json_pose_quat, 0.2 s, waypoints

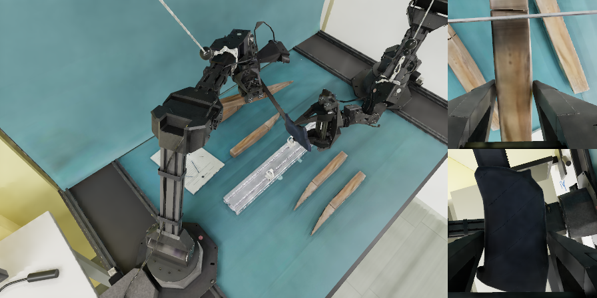R 16 34 178, 46 89 -3, -26 10 -96, 47. L 213 33 157, -7 -13 -99, -92 38 1, 27. Camera -211 496 792, 42 -37 -83, -66 -75 0
{"right": {"position": [0.016, 0.034, 0.178], "rotation": [0.694, -0.665, 0.265, -0.070], "gripper": 0.047}, "left": {"position": [0.213, 0.033, 0.157], "rotation": [0.064, 0.554, -0.829, 0.034], "gripper": 0.027}}

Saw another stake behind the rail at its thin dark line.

{"right": {"position": [0.029, 0.030, 0.171], "rotation": [0.687, -0.668, 0.273, -0.082], "gripper": 0.003}, "left": {"position": [0.212, 0.032, 0.157], "rotation": [0.071, 0.554, -0.829, 0.036], "gripper": 0.000}}
